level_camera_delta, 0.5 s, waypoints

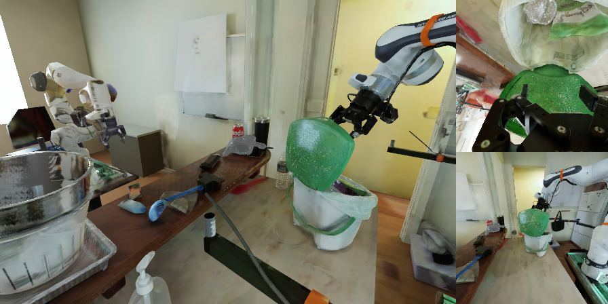R 368 211 739, -58 80 -13, 34 10 -94, 83. Camera 580, 0 34 94, 100 0 0

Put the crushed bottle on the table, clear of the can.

R529584519533503443500
